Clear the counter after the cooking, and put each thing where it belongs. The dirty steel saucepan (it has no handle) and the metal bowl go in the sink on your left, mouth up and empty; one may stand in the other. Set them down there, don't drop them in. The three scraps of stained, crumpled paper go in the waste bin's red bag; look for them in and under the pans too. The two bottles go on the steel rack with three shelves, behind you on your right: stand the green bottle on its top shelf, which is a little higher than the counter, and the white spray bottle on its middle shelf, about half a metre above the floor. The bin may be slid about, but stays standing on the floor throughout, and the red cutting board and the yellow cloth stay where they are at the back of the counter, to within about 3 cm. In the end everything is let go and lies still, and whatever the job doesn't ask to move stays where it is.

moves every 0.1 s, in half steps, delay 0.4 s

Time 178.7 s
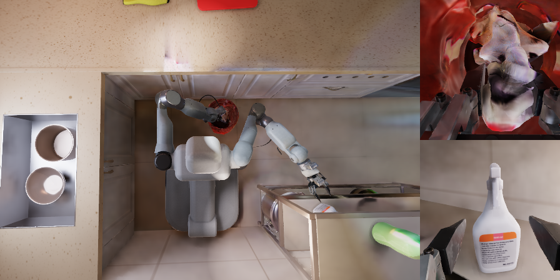C585 R682809187551504414414499449068e590834320 L540934334529594518551501414034e451801331

L506518500e492532496
L504514500e488532495
L504514500
L506514502
L506514502
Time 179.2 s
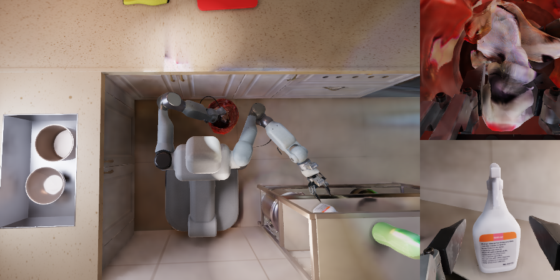C585 R682809187551504414414499449068e590834320 L541943335529594518552500414034e451813330

L506514500
L504514500
L504508500
L504502500
L504500498
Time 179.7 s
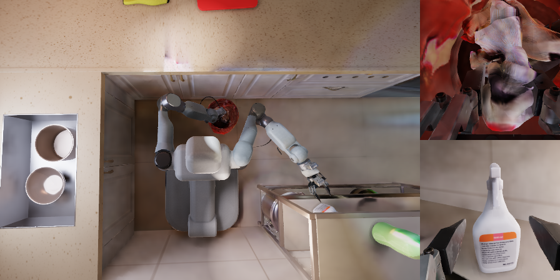C585 R682809187551504414414499449068e590834320 L542946335529594518552500415034e450817330

L504500498
hold
hold
hold
hold
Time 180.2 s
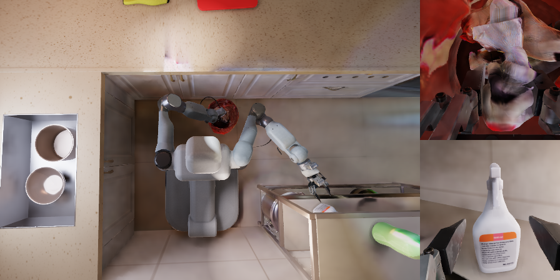C585 R682809187551504414414499449068e590834320 L542947335529594518552500415033e451818330

hold
hold
hold
hold
hold
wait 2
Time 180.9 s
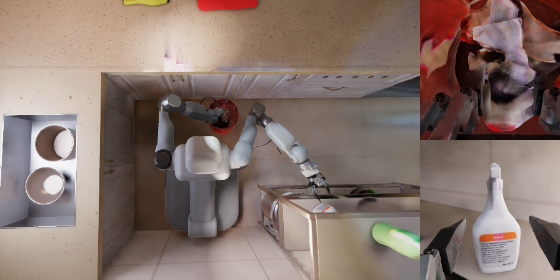C585 R682809187551504414414499449068e590834320 L542947335529594518552500415033e451818330

hold
hold
hold
hold
hold
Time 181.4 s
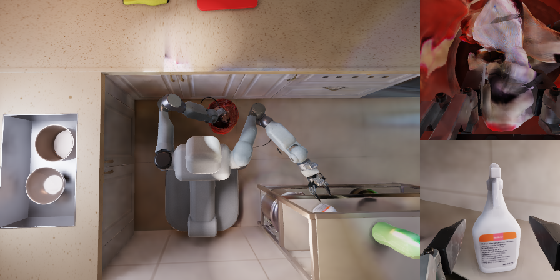C585 R682809187551504414414499449068e590834320 L542947335529594518552500415033e451818330

L500500500500502500540
L500500500500502500540
L500498500500500500536
L500498502500500500517
L500498502500500500507
hold
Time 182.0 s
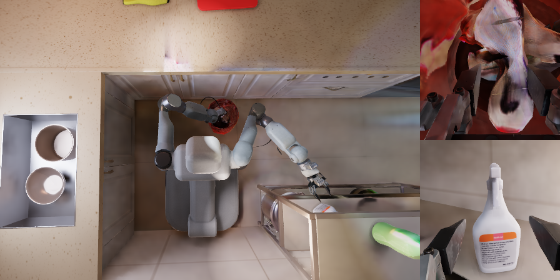C585 R682809187551504414414499449068e590834320 L542947335529594517552500415052e451818330

hold
hold
hold
L498476500
L498452498
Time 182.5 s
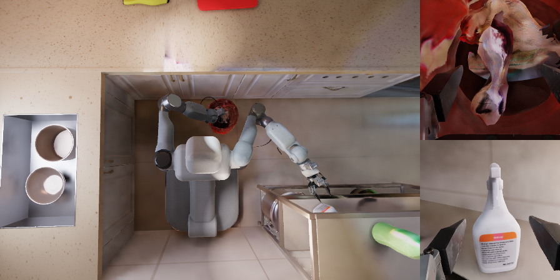C585 R682809187551504414414499449068e590834320 L542947335529594517552500415078e451818330

L496416498
L494394494
L490378493
L489376489
L485376487
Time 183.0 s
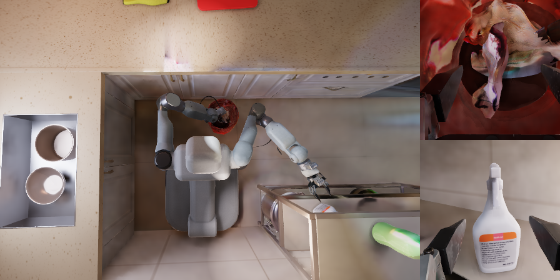C585 R682809187551504414414499449068e590834320 L542939335529594517552500415078e448811330

L483378485
L488426491
L498474496
L498502496
hold
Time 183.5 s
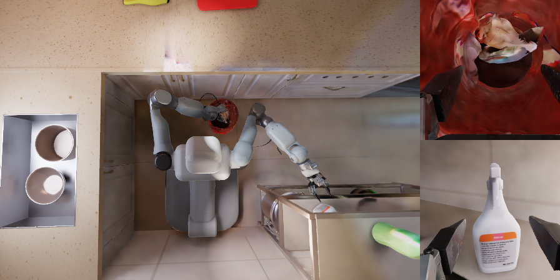C585 R682809187551504414414499449068e590834320 L538912333529594517552499415078e440795330

hold
hold
hold
hold
hold
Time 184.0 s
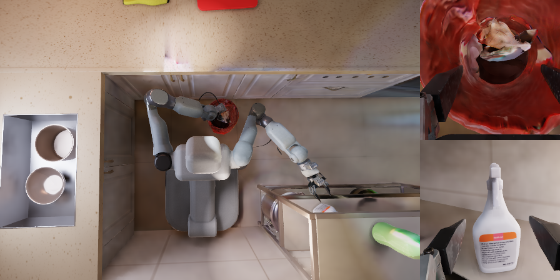C585 R682809187551504414414499449068e590834320 L538906332530594518552500414078e437790329

hold
hold
hold
hold
hold
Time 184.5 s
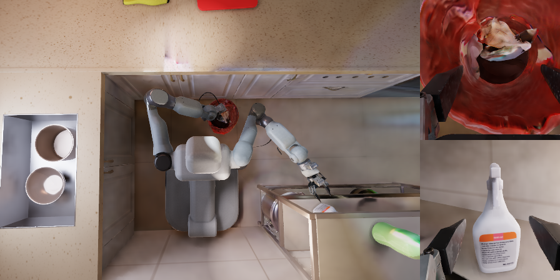C585 R682809187551504414414499449068e590834320 L537906332529594518552500415078e437790329

hold
hold
hold
hold
hold
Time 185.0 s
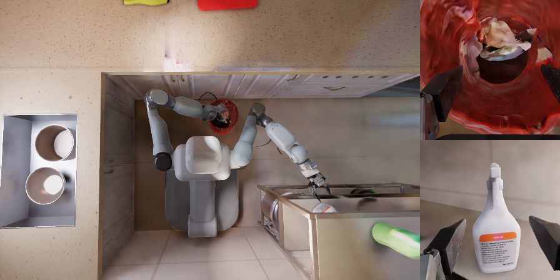C585 R682809187551504414414499449068e590834320 L537906332529594518552500415078e437790329

done
